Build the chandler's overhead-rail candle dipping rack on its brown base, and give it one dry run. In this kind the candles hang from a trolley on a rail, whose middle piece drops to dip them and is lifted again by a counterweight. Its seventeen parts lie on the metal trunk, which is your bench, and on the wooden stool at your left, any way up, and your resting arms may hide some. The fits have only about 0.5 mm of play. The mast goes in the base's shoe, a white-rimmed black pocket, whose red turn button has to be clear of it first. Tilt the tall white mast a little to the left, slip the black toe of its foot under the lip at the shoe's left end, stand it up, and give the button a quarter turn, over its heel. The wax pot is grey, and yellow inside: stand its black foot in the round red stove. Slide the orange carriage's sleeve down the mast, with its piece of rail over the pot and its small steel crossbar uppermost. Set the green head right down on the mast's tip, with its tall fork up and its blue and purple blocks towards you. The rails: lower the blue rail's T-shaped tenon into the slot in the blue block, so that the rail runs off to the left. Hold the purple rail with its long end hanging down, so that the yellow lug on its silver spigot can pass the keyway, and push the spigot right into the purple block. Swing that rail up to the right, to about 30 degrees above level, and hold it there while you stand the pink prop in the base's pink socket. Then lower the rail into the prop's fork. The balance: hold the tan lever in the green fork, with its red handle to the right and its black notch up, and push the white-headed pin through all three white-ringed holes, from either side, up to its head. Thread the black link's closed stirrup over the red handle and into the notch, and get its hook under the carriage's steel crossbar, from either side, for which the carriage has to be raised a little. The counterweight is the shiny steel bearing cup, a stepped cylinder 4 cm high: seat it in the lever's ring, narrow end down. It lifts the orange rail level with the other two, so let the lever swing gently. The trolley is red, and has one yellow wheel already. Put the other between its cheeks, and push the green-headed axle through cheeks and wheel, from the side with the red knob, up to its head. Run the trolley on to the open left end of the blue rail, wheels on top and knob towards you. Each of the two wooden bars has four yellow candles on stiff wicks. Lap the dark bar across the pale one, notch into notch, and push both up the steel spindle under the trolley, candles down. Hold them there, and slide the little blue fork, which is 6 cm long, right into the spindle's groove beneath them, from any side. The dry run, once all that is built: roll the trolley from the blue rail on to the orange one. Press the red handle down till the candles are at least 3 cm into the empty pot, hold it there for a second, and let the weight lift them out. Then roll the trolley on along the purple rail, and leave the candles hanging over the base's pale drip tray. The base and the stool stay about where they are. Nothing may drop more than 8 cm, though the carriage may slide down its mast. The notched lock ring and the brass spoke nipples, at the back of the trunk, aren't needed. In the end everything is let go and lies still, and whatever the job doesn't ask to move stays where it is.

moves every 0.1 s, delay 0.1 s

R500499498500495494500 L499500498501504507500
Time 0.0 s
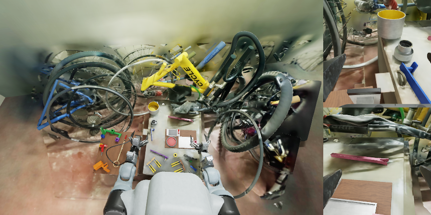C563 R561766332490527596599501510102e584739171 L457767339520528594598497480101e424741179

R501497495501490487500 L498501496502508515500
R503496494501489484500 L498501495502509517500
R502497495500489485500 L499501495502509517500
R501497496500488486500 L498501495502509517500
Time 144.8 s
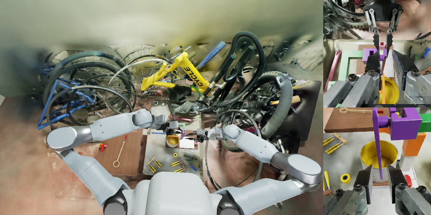C563 R536755322415553508507497600020e638662255 L528727322574567497495501400017e392651290

hold
R492503500
R485508500502500500500
R483510497
R486509497
R488507499
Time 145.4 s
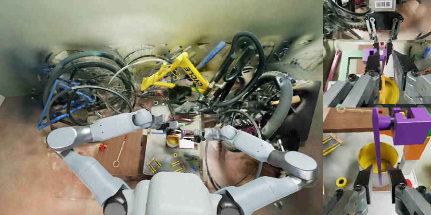C563 R531758323416553509508495600020e637662259 L528727322574567497495501400017e392651290

R493504499
R495503499
R494503500
R493503500
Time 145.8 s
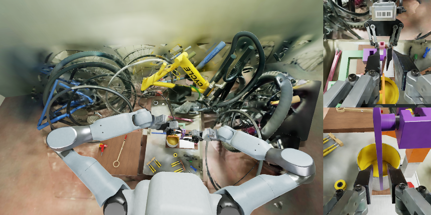C563 R529760323416553509508495600020e636662262 L528727322574567497495501400017e392651290

R493503501
R493504501
R495504500
R498502500
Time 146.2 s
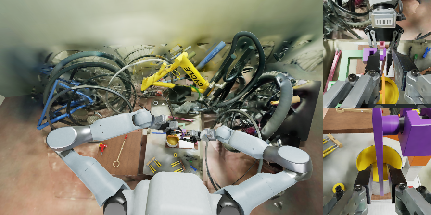C563 R526761323416553509507495600020e634663265 L528727322574567497495501400017e392651290

hold
R500500501501500500479
R500500501501500500479
R500500500500500500489
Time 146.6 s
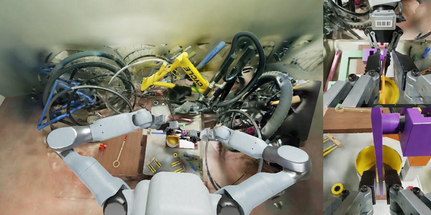C563 R526762323416553509507495600008e634663265 L528727322574567497495501400017e392651290

hold
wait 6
R500500500499500499496
R501499501498499498496
R501499502
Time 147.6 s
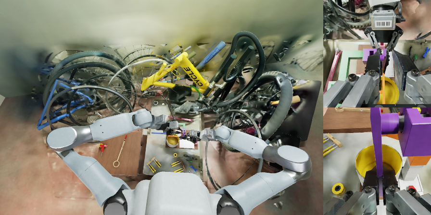C563 R526762323416554508507496600005e634663265 L528727322574567497495501400017e392651290

R502499504499499498496
R502500502
R501500502
hold
